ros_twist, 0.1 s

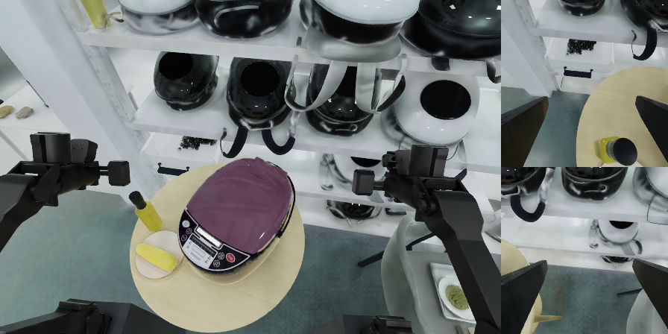R 355 -385 275, 75 0 -66, -1 -100 -1, 86. L 355 359 283, 75 -4 -65, -3 -100 3, 86. Camera -49 -58 801, 63 4 -77, 5 -100 -1

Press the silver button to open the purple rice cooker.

right_twist: {linear: {x: 0.000, y: 0.000, z: 0.000}, angular: {x: 0.00, y: 0.00, z: 0.00}}
right_gripper: {position: 0.086}
left_twist: {linear: {x: -0.035, y: -0.216, z: -0.010}, angular: {x: -0.04, y: 0.23, z: -0.35}}
left_gripper: {position: 0.086}
